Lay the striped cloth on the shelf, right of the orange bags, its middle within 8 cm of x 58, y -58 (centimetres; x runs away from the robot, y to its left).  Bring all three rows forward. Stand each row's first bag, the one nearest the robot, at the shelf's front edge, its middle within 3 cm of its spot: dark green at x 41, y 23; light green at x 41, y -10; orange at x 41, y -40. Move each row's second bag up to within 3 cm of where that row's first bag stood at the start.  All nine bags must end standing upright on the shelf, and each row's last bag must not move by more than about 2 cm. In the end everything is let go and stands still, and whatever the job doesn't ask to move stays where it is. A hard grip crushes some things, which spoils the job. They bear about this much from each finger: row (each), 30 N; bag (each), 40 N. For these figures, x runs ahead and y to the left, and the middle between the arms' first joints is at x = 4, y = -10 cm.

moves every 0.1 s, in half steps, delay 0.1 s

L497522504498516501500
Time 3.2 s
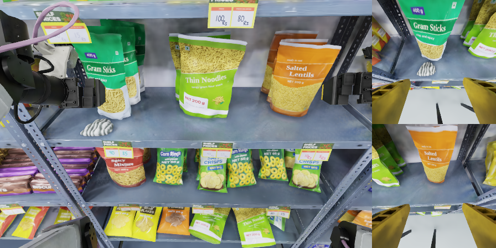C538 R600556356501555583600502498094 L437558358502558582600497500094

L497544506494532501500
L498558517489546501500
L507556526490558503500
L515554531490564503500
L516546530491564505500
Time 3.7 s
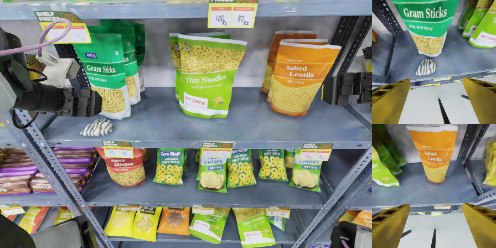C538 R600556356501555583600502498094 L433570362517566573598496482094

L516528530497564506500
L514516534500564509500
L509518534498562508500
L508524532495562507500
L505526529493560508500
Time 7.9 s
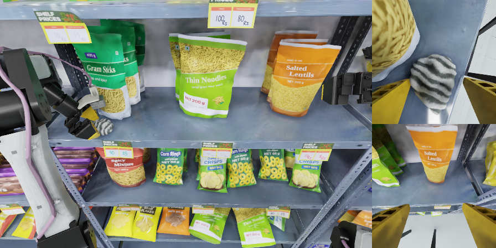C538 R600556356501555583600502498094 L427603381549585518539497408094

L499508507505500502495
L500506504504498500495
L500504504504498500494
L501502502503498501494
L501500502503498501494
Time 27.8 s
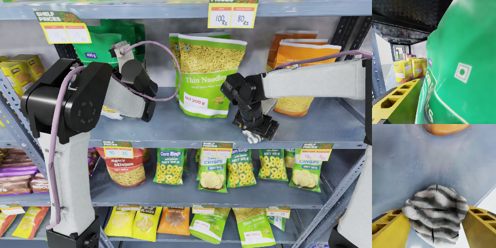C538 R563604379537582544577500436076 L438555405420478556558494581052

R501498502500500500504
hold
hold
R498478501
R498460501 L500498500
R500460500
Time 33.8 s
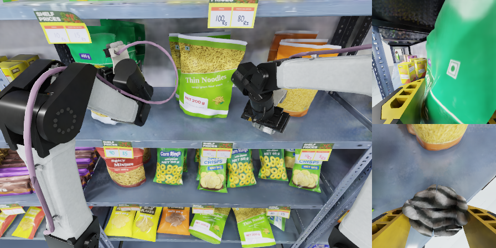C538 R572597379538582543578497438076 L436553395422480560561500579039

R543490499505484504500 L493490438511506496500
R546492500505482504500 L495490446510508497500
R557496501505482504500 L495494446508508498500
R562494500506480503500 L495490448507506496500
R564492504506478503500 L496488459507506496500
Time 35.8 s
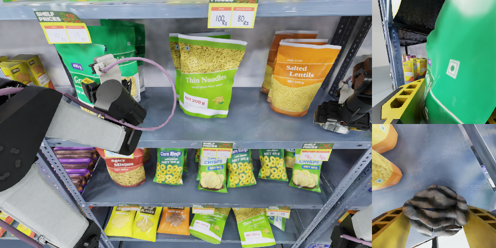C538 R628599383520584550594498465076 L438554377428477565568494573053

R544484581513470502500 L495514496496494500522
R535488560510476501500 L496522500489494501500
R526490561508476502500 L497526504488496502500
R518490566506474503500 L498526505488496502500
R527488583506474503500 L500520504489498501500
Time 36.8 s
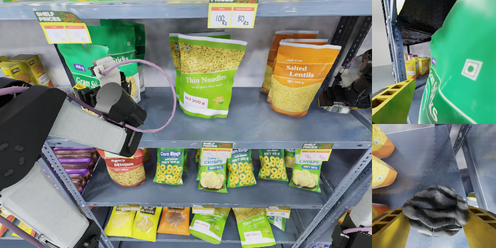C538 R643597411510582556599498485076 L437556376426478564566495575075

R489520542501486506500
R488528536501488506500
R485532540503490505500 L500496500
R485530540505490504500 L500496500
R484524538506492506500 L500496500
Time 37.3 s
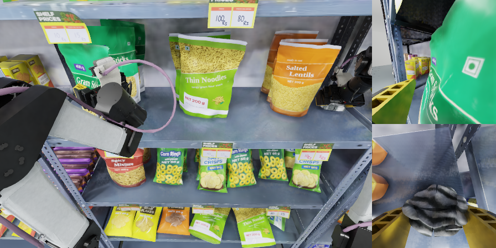C538 R644603416507584554599499487076 L437556377426478564566495575075

R488512532507492505500 L500496500
R486514524506494506500 L500496500
R485512518506494506520 L502496499
R484512516505494504520 L502496499
R485512515505494504512 L500496500
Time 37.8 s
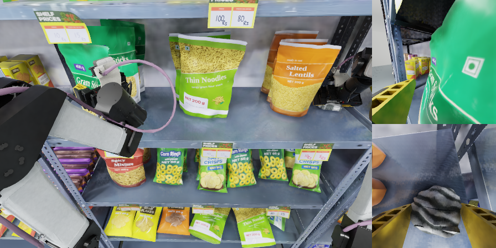C538 R645603418507584554599499488094 L437556377426478564566495575075

R487510514505494504500 L500496500
R488508511505494504500 L500496500
R490504508505496504500 L502496499
R493492504 L502496499
R496480500
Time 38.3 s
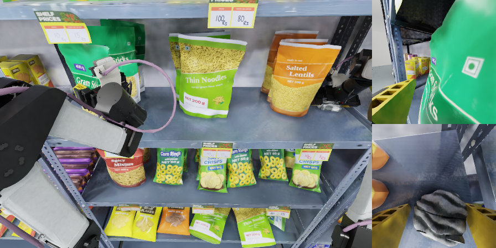C538 R643604420504582557600501490094 L438556377426478564566495575075

R497452499
R499432498
R499424498
R497438486
R493464474492500502500
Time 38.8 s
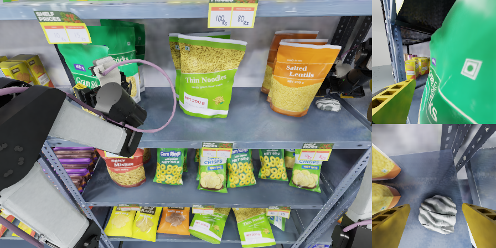C538 R644591422505580560600500491094 L438556376426478564566494575075

R492482468489500504500
R494480469490500503500
R498468476
R500462479
R500462479
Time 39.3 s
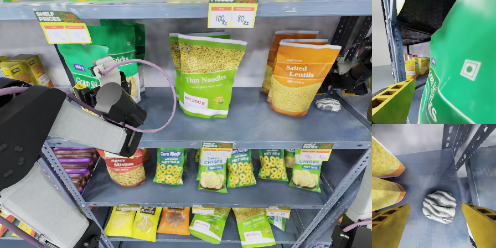C538 R642591420503582557600502491094 L437556376426478564566494575075

R500462479
R502458478
R502456483
R501458486
R501464486
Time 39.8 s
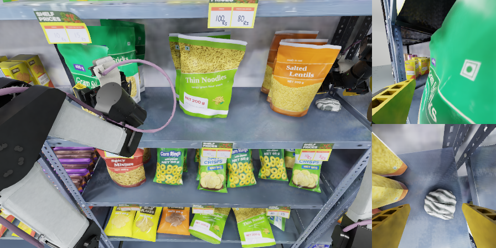C538 R642590419503583556600503491094 L437556376426478564566494575075

R501464486
R502464487
R502464487
R503466489
R504470491
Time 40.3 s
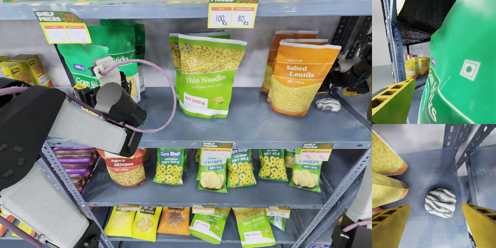C538 R641589418502583555600503492094 L438556376426478564566494575075

R505474493
R504480495
R504490498
hold
R503506501
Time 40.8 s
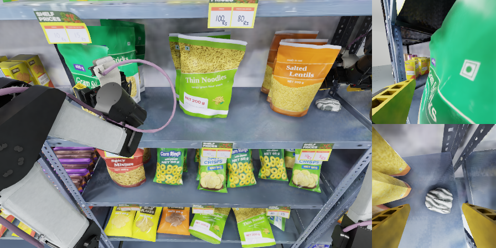C538 R642585417503582557600502492094 L438556376426478564566494575075

R501506502
R501506502
R500506500
R500506500
R501506502
R501506502
R500506500
R500506500
R500506500
R500506500
R500506500
R500506500
R503504501
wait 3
R509498488509508500500
R516496475516516500500
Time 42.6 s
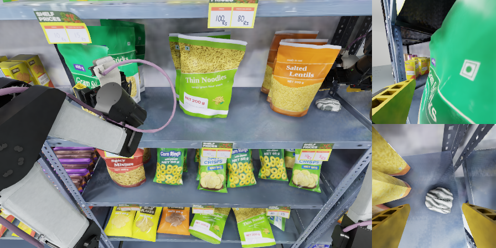C538 R642586417503582557600502491094 L438556376426478564566494575075

R516488459525522500500
R520456462538524495500
R506434465550520491495
R492426465554514491495
R473426467555504493488
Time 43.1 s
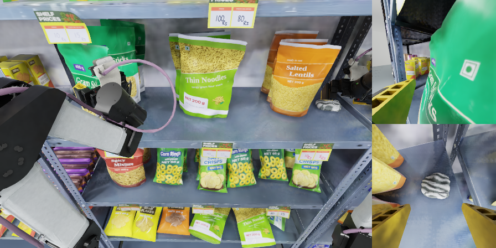C538 R641588403510575565598504479090 L438556376426478564566494575075

R459428470554496495490
R457432480549492498494
R446434484547484499495
R438434486547480502495
R440444487540478503500
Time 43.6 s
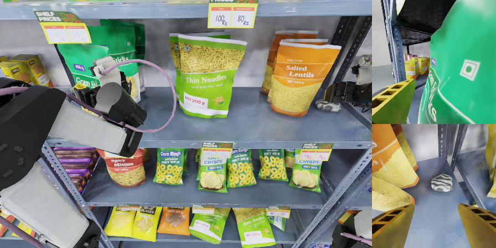C538 R632581394509557582598508483076 L438556376426478564566494575075

R430442493540472503500
R419440501539468501500
R426452502533470502500
R419450506533468502500
R413448507536464503500
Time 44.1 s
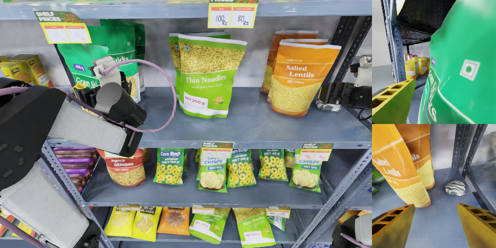C538 R621574391497541591599511499076 L438556376426478564566494575075

R421458506531468503500
R417454507532468505500
R413448507535468506500
R421452506531472506500
R418448508533468507500
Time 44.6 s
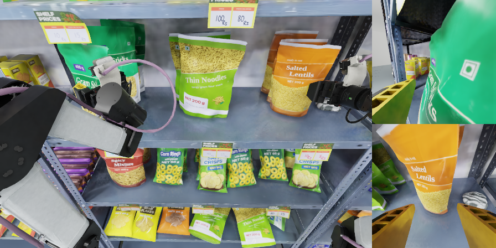C538 R606569393478524595597513519076 L438556376426478564566494575075

R416444514536468508500
R427454512532472508500
R422462520528470510504
R421470527526468511500
R421480527522468511500
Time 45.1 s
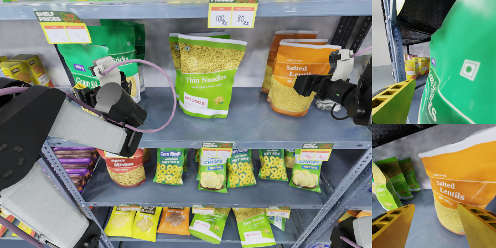C538 R593562396463507593593512536079 L438556376426478564566494575075

R416480525519468510500
R414474522518466508500
R409470522518466508500
R408468523518464508500
R405468522518466508500
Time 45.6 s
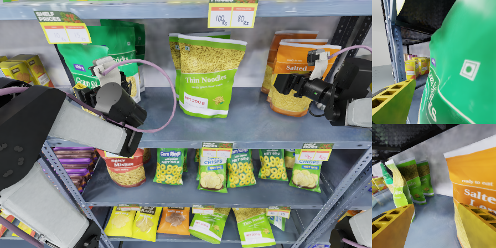C538 R577562401445497584583514554079 L438556376426478564566494575075

R408472519515466508500
R430476513512474505500
R442480511509478504506
R450482509507480505506
R449488512506480503500
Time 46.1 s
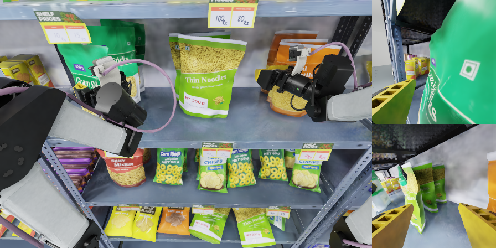C538 R564559404433490574573512567084 L438556376426478564566494575075

R453494510505482504500
R462494509504484503500
R468494508504486503500
R472494506504488503500
R472496506502488504500
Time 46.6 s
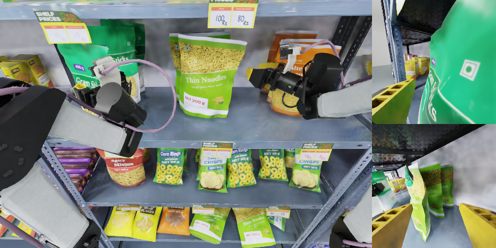C538 R557558405427488568567512574084 L438556376426478564566494575075

R470498507501488502500
R471498509501488502500
R479498507501492502500
R484500504501494502500
R489502504
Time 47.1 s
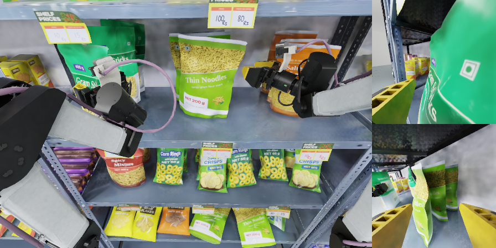C538 R554557406425487565564512576084 L438556376426478564566494575075

R489502504
R489504504
R489504504
R491502505
R495500503
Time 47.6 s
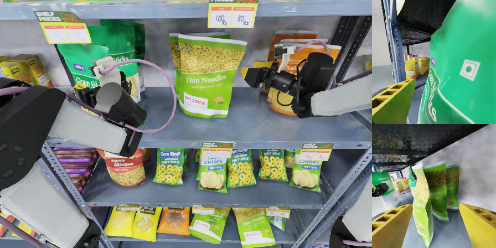C538 R553558406424487564563512577084 L438556376426478564566494575075

hold
hold
hold
hold
R473498508501490502500
R442496515502482504500
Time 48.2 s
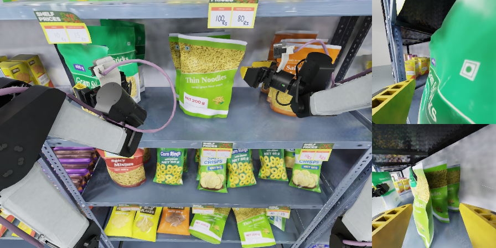C538 R552557406423486563562512578084 L438556376426478564566494575075

R446498514501482502500
R438500511501480502508
R440496512502480504508
R452494512502484504500
R453500510499484503500
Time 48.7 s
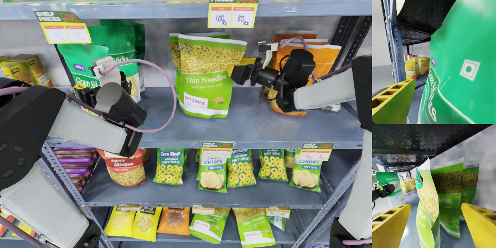C538 R539556410416483551550511586092 L438556376426478564566494575075

R458502507499486503500
R470498507499490503500
R484502504498494501494
R498504501498498501494
R503504501498500501488
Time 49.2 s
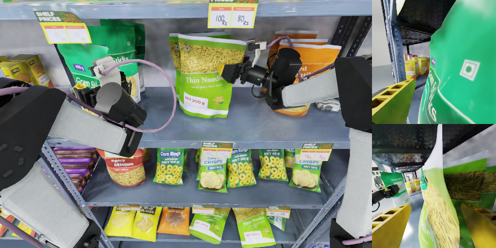C538 R533556411413482545544512589087 L438556376426478564566494575075

R504504503497500499488
R504506503497502499488
R504506503497502499488
R502506504497502499488
R502506504497502499488
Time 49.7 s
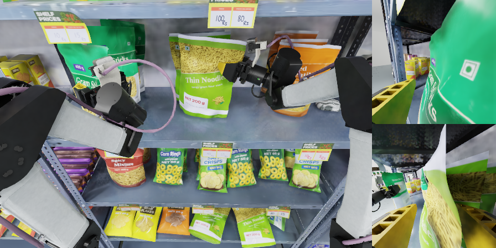C538 R533556411412482545543511589064 L438556376426478564566494575075

R502506504497502499488
R501504502497502499488
R501504502498500501488
R501504502498500501488
R501502502500502500491
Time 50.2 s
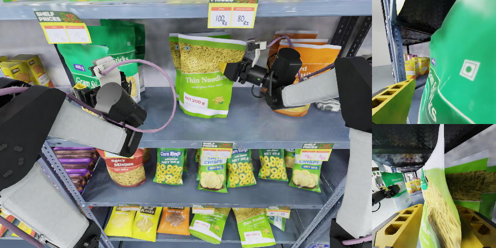C538 R533556411413482545543512589040 L438556376426478564566494575075

hold
hold
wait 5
R500500500500500500494
R502500499500500500494
R500500500500498500493
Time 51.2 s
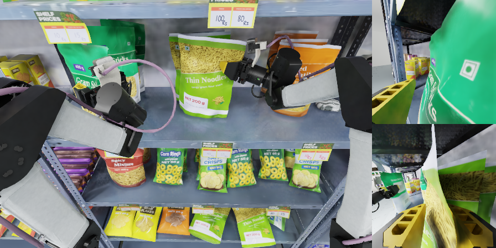C538 R533556412413482546545512589033 L438556376426478564566494575075

R499500498
R498498496499498498495
R498498496
R498498496499498498494
R498498496497498499494
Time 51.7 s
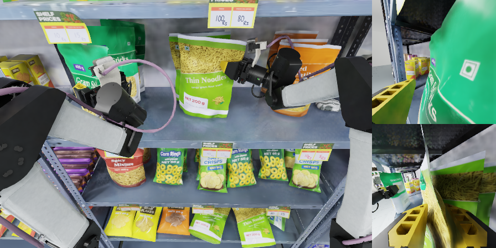C538 R533556412413482546545512589028 L438556376426478564566494575075

R498496496498498501504
R499496498
R499496498
R499494498
R499480498500498500504
R500466500
R501456497
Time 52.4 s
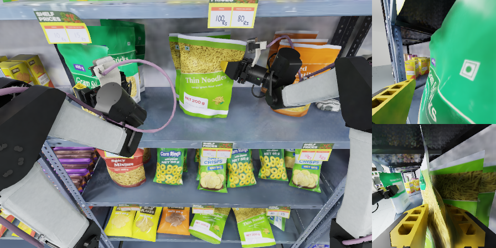C538 R533556412413483547545513588026 L438556376426478564566494575075

R499444494
R499446489
R500448487508498502500
R501448486511500503500
R501448486513500502500
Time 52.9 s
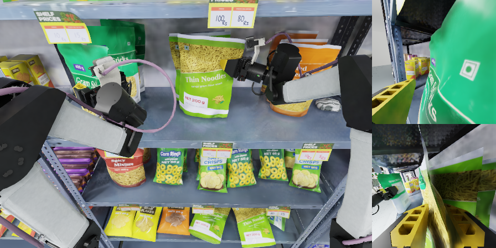C538 R533556413413486547545517588025 L438556376426478564566494575075

R501448486513500502500
R502448487515500503500
R502450487515500503500
R504454491515502503500
R503460494514502504500
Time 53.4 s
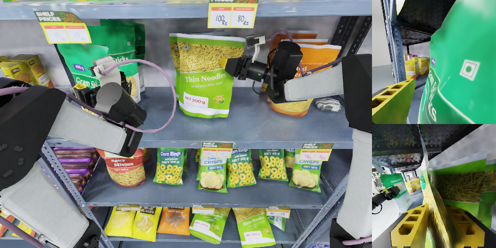C538 R533553412412486546543516589025 L438556376426478564566494575075

R503468496511502503500
R503482501508502502500
R502494504
hold
R502504504
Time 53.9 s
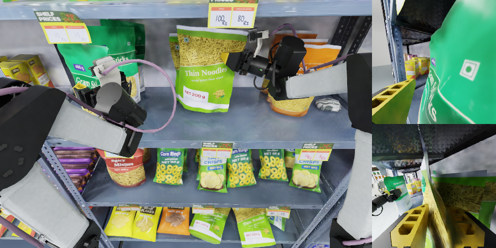C538 R533549411412483545543512589025 L438556376426478564566494575075

R502504504
R500506504
R500506504
R502506504
R502506504
R502506504
R499506503
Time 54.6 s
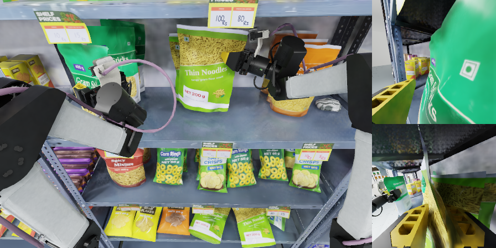C538 R533549411413482545544512589025 L438556376426478564566494575075

R499506503
R499506503
R501506502
R500506500
R492508473498494501500
R485508442498486501500
R485508440499486498500
R478494418502480499500
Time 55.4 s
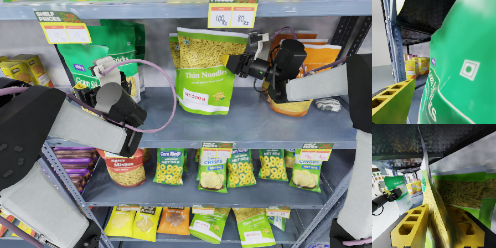C538 R533552408412484545542515589025 L438556376426478564566494575075

R475482404507476501500
R479486416507478501500
R476490415506476499500
R477496417504476498500
R482502430501480497500
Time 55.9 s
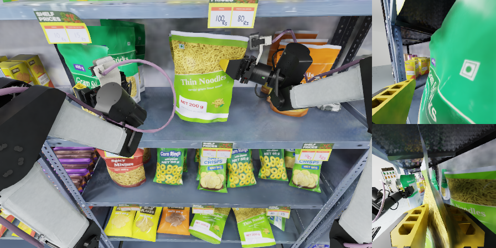C538 R529550395408482536534513593025 L438556376426478564566494575075

R482500434502482499500
R485500440502484499500
R494518451502486499500
R498526462501488497500
R500524475501492497500
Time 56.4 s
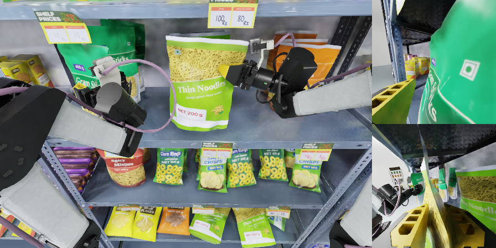C538 R527551387406481529527512595025 L438556376426478564566494575075

R506526481499494498500
R509526484499494498500
R509528484499494498500
R511526487496494497500
R513530491496496497500
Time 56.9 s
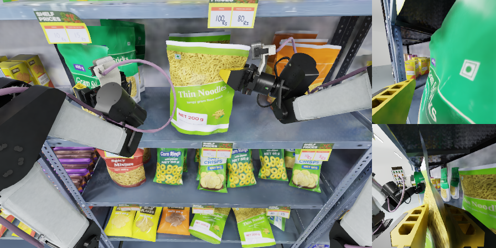C538 R528552384406480527525510596025 L438556376426478564566494575075

R514532492495496496500
R511536492494496497500
R508532493494496497500
R503530494494496497500
R503528496494496497540
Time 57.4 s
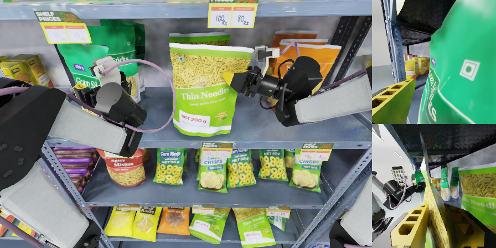C538 R530553383406480526525509596033 L438556376426478564566494575075

R502528499492496498540
R502530499491496496527
R501536502488498495505
R501538502488498495500
R498534501488496495500
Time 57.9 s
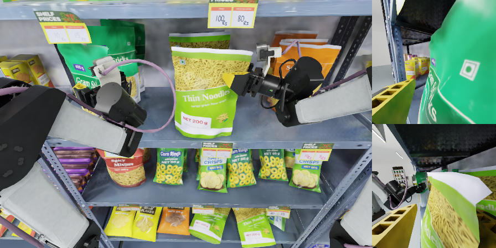C538 R531553383406479526525509596067 L438556376426478564566494575075

R497526504491496496500
R497518504494498497500
R499512503
hold
hold
